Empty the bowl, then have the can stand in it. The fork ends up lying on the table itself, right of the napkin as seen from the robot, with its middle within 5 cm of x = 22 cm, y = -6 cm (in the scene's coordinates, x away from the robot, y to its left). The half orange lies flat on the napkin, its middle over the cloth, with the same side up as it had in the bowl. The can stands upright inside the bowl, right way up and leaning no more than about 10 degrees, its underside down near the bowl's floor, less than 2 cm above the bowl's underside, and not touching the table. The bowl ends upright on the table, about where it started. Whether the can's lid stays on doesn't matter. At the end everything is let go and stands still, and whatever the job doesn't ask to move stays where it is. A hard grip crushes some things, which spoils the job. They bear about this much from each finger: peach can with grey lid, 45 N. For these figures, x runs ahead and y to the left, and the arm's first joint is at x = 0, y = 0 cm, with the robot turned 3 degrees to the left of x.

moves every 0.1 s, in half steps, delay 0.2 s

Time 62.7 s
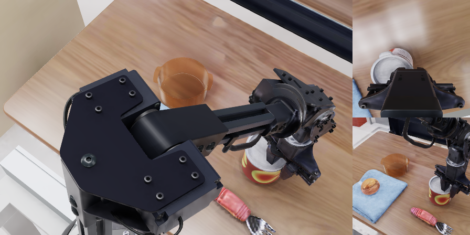C560 R535640310501600500440501580008

R497502499500500500493
R498502501500500500493
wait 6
R502474499
R503448501
R496422516499494498493
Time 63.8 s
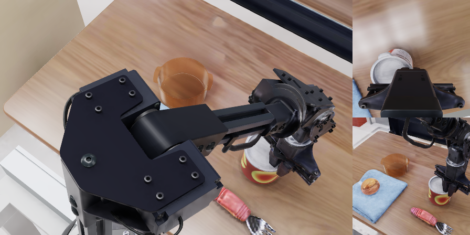C560 R534640310501600499440501580007

R493402536501488495493
R464426565503474494493
R442458587504464495493
R425476597502456499493
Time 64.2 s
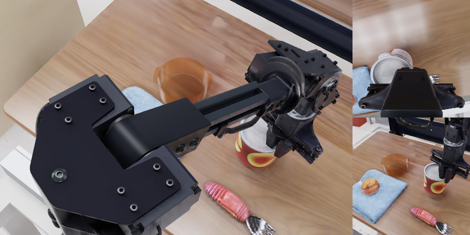C560 R530627316500600498433501574007

R428478598501458497493
R431482592501460497493
R430488590500460500493
R446488571500470500493
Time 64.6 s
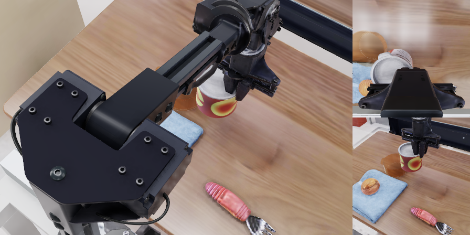C560 R515623336501600500414501550007

R462488555500476500493
R484508528500488500493
R498530508
R503530501
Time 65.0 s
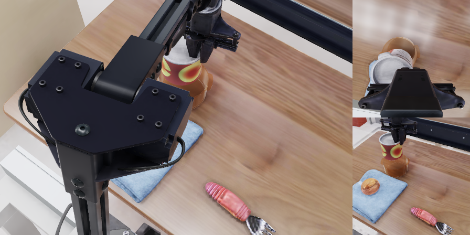C560 R505622347501600500406501535007

R502524496499502503493
R503508498
R504500500
R503496501
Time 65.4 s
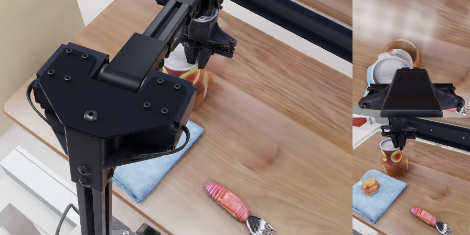C560 R505627347501600499406501535007

R503498501
R504496500
R504496500
R503496501
R503496501
R503496501
R504496500
R503496501
R503496501
R503496501
R504496500
R504496500
R503496501
R503496501
R504496500
R503496501
R503496501
R503494501
R504496500
R504496500
R503496501
R503496501
R511514498
R518528499
R512538497
R506540499
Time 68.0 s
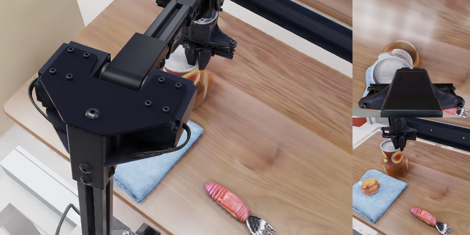C560 R506630347501600500406501534007

R504532500
R503528498
R502518499
R502514499
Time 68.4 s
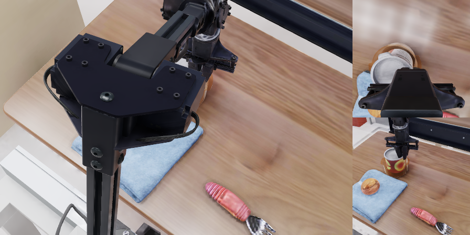C560 R507638347501600500406501535007

R503506501500502500521
R503500501500502500521
R504498500503502501516
R504498500
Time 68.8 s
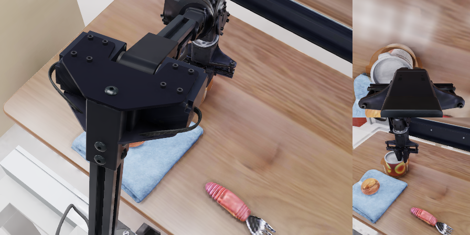C560 R507640347501600500406501535024

hold
R503496501
R503496501
R504496500
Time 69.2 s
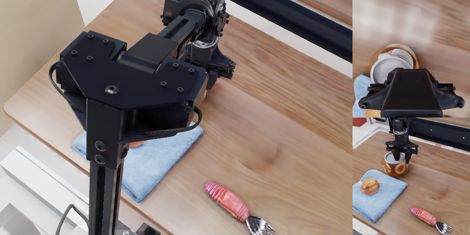C560 R507640347501600500406501535025

R504496500
R504496500
R504496500
R504496500
R503496501
R504496500
R504496500
R504496500
R504496500
R504496500
R503496501
R504496500
R504496500
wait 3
R501472502499500498530
R501444506499498498530
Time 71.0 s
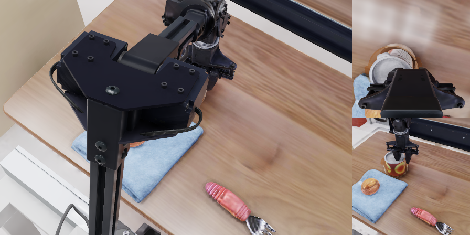C560 R507640347501600500406501535025

R492432482513500495518
R480422458527500491500
R473432442528500488500
R471446443527500491500
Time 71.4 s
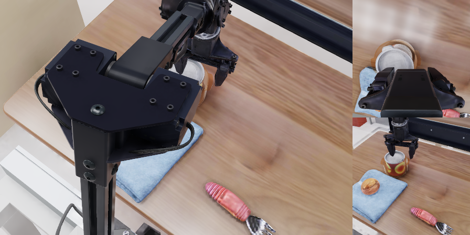C560 R506629343503600506407501536053

R484468461515500494500
R496482481504500495500
R501492495
R501496497
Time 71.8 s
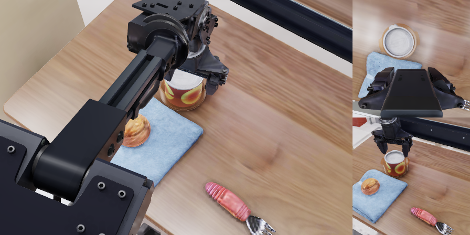C560 R502622335507598517407500536054

hold
hold
hold
hold
hold
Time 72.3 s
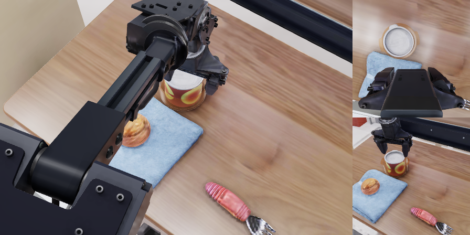C560 R502622335507598518407500536054

hold
hold
hold
hold
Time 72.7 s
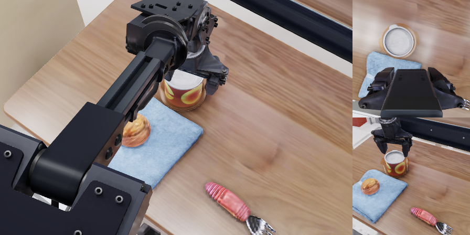C560 R502622335507598518407500536054

hold
hold
hold
hold
